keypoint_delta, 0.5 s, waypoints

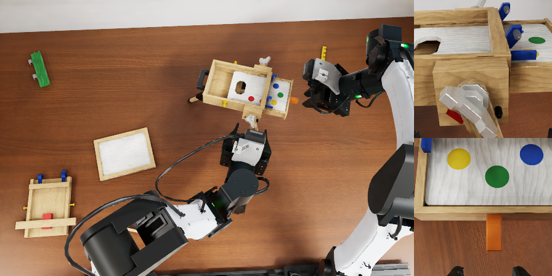R 242 723 384, -61 78 15, 25 1 97, 26. L 104 749 311, 26 13 96, 96 0 -27, 63. Camera 896, 0 93 37, 100 0 0

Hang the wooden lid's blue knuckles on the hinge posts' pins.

R514485499500502500502500509 L495494481500496502491498502
